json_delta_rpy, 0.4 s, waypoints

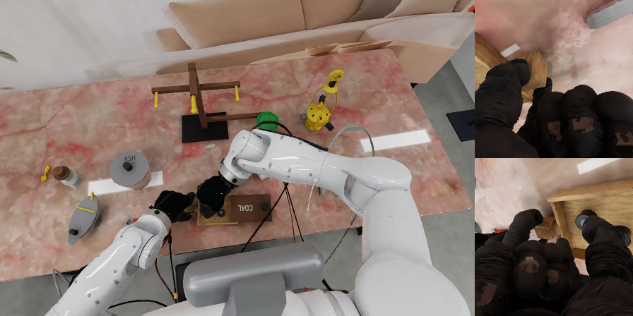R 322 19 50, -1 4 -100, 49 -87 -5, 31, tips 9 -125 200, 7 -169 199, 8 -122 130, 21 -121 123, 31 -118 111. L 319 88 25, -14 -50 -86, 99 -4 -14, 21, tips -4 125 187, -7 163 190, -1 122 125, 9 123 120, 18 125 100. Camera 78 -32 914, 40 -7 -91, -17 -99 0

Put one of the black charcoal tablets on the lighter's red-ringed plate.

{"right": {"position": {"x": -2.1, "y": 2.0, "z": -34.8}, "rotation": {"roll": 0.0, "pitch": 0.4, "yaw": 0.0}, "grip": 0.35, "thumb": {"thumb_x": 0.1, "thumb_y": 0.0, "thumb_z": 0.0}, "index": {"index_x": 0.1, "index_y": 0.1, "index_z": 0.0}}, "left": {"position": {"x": -0.1, "y": -0.3, "z": 0.0}, "grip": 0.00, "thumb": {"thumb_x": -0.2, "thumb_y": -0.1, "thumb_z": 0.1}, "index": {"index_x": 0.0, "index_y": 0.1, "index_z": 0.0}}}
